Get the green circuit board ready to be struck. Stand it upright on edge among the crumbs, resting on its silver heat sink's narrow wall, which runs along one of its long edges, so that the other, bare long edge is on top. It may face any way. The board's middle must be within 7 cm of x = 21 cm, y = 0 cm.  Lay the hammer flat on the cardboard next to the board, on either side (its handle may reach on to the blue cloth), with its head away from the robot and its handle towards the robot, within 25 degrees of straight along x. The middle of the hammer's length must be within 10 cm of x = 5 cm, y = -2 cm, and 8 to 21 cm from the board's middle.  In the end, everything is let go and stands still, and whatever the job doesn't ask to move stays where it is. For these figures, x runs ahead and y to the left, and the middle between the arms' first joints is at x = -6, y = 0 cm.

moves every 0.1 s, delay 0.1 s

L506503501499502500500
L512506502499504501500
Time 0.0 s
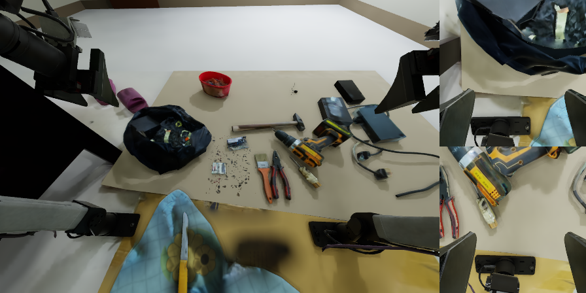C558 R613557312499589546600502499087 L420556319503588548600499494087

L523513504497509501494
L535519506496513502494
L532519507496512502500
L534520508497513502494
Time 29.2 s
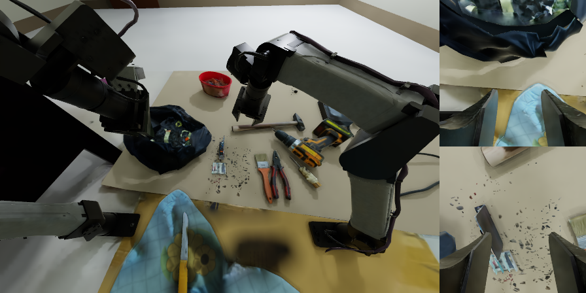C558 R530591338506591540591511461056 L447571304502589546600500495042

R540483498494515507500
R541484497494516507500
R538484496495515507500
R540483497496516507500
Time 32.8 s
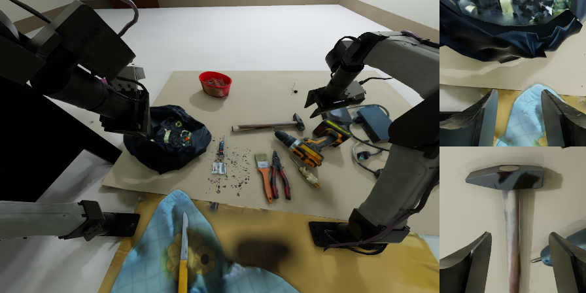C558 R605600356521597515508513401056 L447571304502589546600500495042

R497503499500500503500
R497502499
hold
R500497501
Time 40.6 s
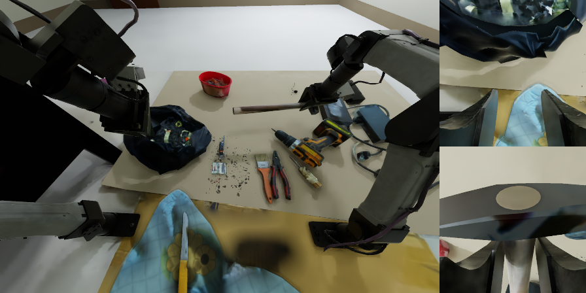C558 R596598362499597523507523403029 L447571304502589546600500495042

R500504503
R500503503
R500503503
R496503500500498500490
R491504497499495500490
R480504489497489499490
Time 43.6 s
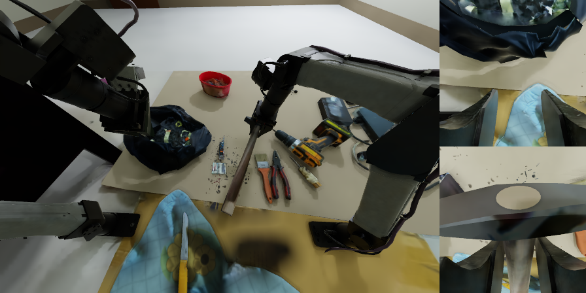C558 R534601327485599508591516463029 L447571304502589546600500495042

R476517473497483496490
R476523473496484494490
R484533479495488490490
R493540486495492487490
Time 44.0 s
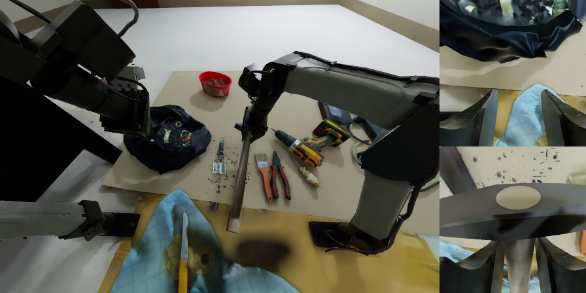C558 R525605320486599504596515478029 L447571304502589546600500495042

R502544492496496486490
R506542496497498486490
R507532498498499489490
R508529496499500491490
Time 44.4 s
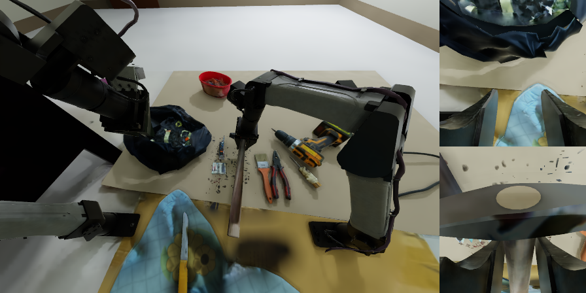C558 R524616320494600501598506481029 L447571304502589546600500495042

R507526495499500493490
R507527493499500493490
R509527490497499492490
R510527488497499492490
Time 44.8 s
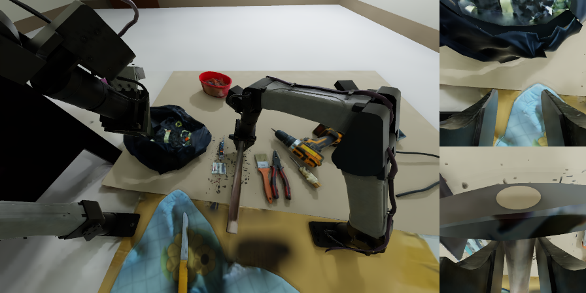C558 R523619321494600504598507481029 L447571304502589546600500495042

R510527488496499492490
R511527487496500492490
R510526488496500492490
R510523488496500492490
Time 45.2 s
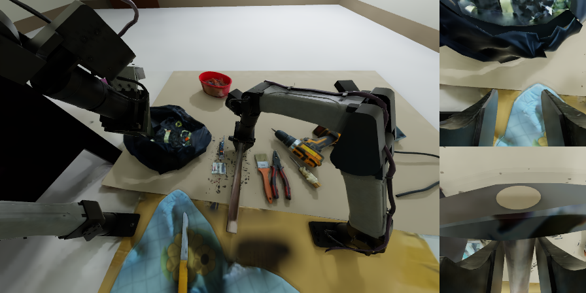C558 R523622321494600504598507481029 L447571304502589546600500495042

R511523487496500492490
R511523487496500492490
R512521486496500492490
R511519486496500492490
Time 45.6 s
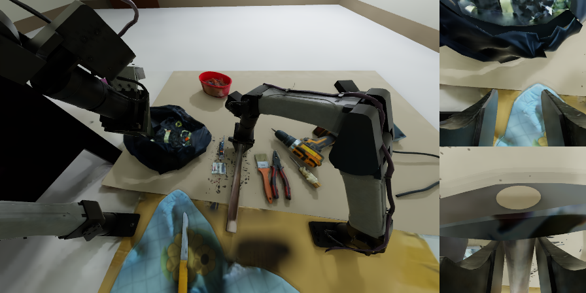C558 R523624322494600504598507481029 L447571304502589546600500495042

R511518487496500492490
R511516486496500492490
R512517486496500492490
R512517486496500492490
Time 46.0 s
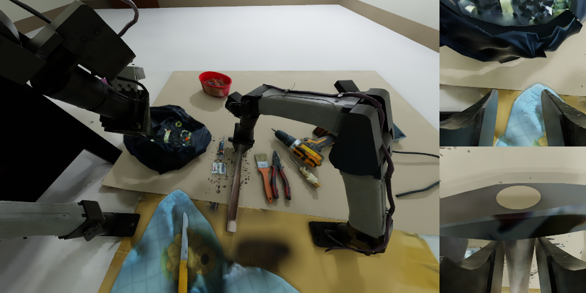C558 R523625321494600504598507481029 L447571304502589546600500495042

R510514487496500493490
R507509492497500495490
R505503495498500497490
R505501496498500497490
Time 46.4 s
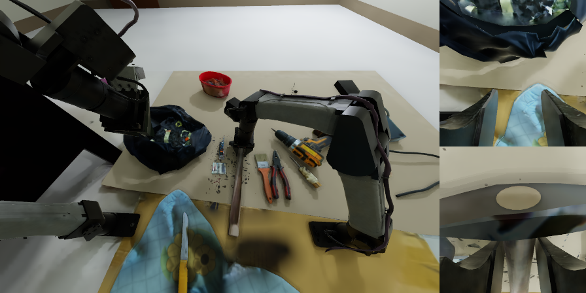C558 R524628319498600502598502482029 L447571304502589546600500495042

R505501496498500498490
R505501496
R505501496
R505501496
R504501497
R503501497
R503501498
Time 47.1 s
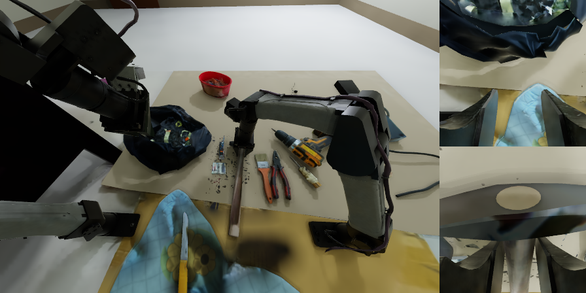C558 R525628318499600501598501482029 L447571304502589546600500495042

R503501498
R503501498
R502501498
R502501498
R501501498
R501501498
R501501498
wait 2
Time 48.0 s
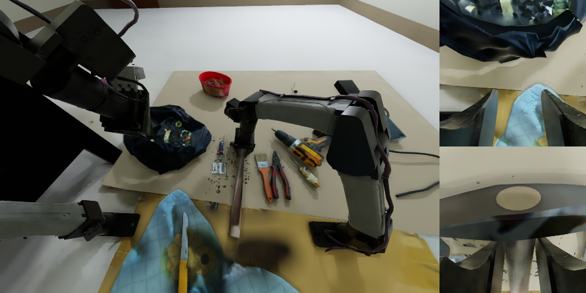C558 R525628318500600500598500482029 L447571304502589546600500495042

hold
R500501500500500500519
R500501500500500500519
R500501501500500500517
R497501504
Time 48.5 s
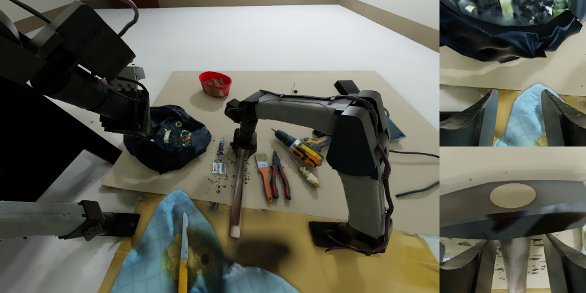C558 R526628317502600498598498482047 L447571304502589546600500495042

R496501505
R495501505
R496501505
R496496505
R496491505
R496477505
R496463505
R501447503
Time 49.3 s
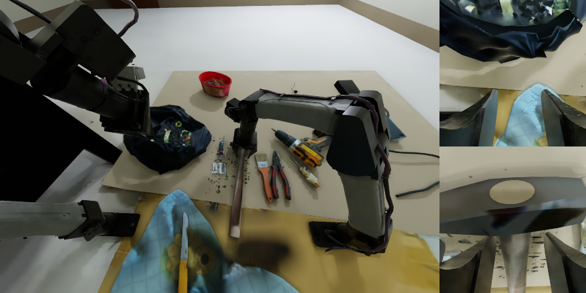C558 R525625318500600500598500482047 L447571304502589546600500495042

R509439498502500501500
R519439493
R526436491502500501500
R525439494504500503500
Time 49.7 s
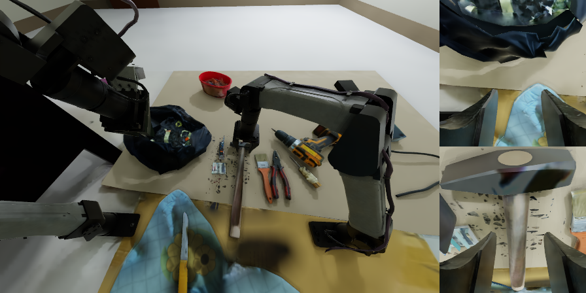C558 R528614317502600498598498482047 L447571304502589546600500495042

R520446497505500504500
R513461497504500504500
R508474497503500502500
R505480498
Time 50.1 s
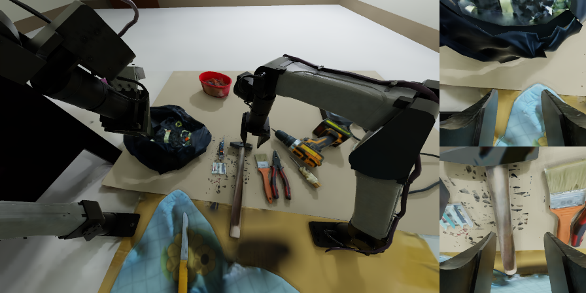C558 R532605317500600501598501481047 L447571304502589546600500495042

R504481498502500502500
R503481498503500502500
R503481499503500502500
R502482500503500503500
